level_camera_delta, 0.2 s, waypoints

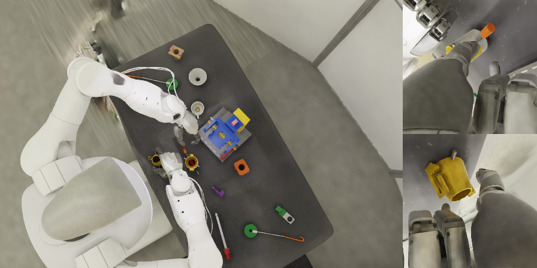R -205 1282 84, -49 86 9, -18 0 -98, 64, tips -56 -60 199, -54 -137 198, -23 -77 97, -4 -81 91, 15 -88 82. L -65 1240 157, -16 81 -56, 91 34 23, 31, tips -45 78 197, -43 116 196, -21 75 100, -1 76 94, 18 83 84. Camera 1322, 0 99 16, 100 0 0

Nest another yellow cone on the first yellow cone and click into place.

R499504500500500500499i500500500 L500500500500500500503t500501500i500500500
